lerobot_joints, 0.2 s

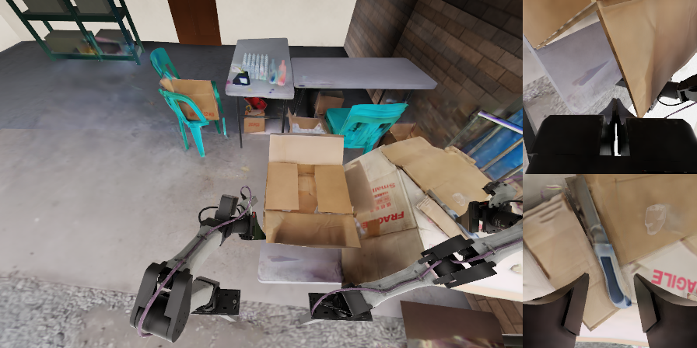R joints -71 134 149 -87 -46 -76, 253 -656 307, 75 3 -66, 16 -98 13, 60. L joints -14 70 34 -17 45 -17, 211 48 187, 24 -78 -58, -32 -62 71, 0. Camera -93 44 958, 62 2 -79, 4 -100 0
{"right_j1.pos": -71.2, "right_j2.pos": 134.4, "right_j3.pos": 149.2, "right_j4.pos": -86.5, "right_j5.pos": -46.4, "right_j6.pos": -75.6, "right_grip.pos": 69, "left_j1.pos": -14.0, "left_j2.pos": 70.3, "left_j3.pos": 34.0, "left_j4.pos": -17.4, "left_j5.pos": 44.6, "left_j6.pos": -16.7, "left_grip.pos": 0}

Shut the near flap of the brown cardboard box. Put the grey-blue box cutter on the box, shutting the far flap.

{"right_j1.pos": -71.4, "right_j2.pos": 138.7, "right_j3.pos": 151.7, "right_j4.pos": -88.5, "right_j5.pos": -48.7, "right_j6.pos": -77.2, "right_grip.pos": 69, "left_j1.pos": -22.2, "left_j2.pos": 69.2, "left_j3.pos": 35.2, "left_j4.pos": -12.0, "left_j5.pos": 38.1, "left_j6.pos": -28.3, "left_grip.pos": 0}
